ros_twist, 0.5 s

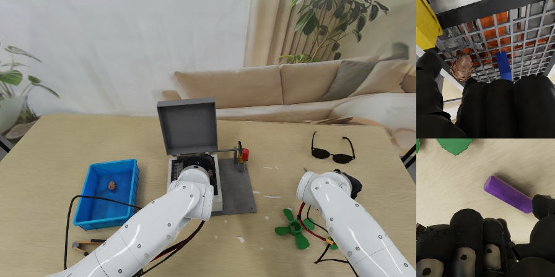R 463 -379 45, 29 8 -95, -28 96 0, 39, tips -23 -106 223, -16 -165 199, -1 -115 125, 6 -114 112, 16 -123 108. L 493 18 92, 15 -39 -91, 94 34 1, 43, tips -16 119 210, -1 169 197, 0 121 121, 2 119 99, 18 123 95. Camera 87 -23 721, 68 5 -74, 1 -100 -5

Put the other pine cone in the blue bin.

right_twist: {linear: {x: 0.000, y: 0.000, z: 0.000}, angular: {x: 0.00, y: 0.00, z: 0.00}}
right_gripper: {position: 0.042}
right_thumb: {thumb_x: 0.000, thumb_y: 0.000, thumb_z: 0.000}
right_index: {index_x: 0.000, index_y: 0.000, index_z: 0.000}
right_middle: {middle_x: 0.000, middle_y: 0.000, middle_z: 0.000}
right_ring: {ring_x: 0.000, ring_y: 0.000, ring_z: 0.000}
right_little: {little_x: 0.000, little_y: 0.000, little_z: 0.000}
left_twist: {linear: {x: -0.003, y: 0.001, z: 0.015}, angular: {x: 0.00, y: 0.02, z: 0.00}}
left_gripper: {position: 0.004}
left_thumb: {thumb_x: 0.022, thumb_y: 0.019, thumb_z: -0.004}
left_index: {index_x: 0.012, index_y: -0.025, index_z: -0.013}
left_middle: {middle_x: 0.000, middle_y: 0.000, middle_z: 0.000}
left_ring: {ring_x: 0.000, ring_y: 0.000, ring_z: 0.000}
left_little: {little_x: 0.000, little_y: 0.000, little_z: 0.000}
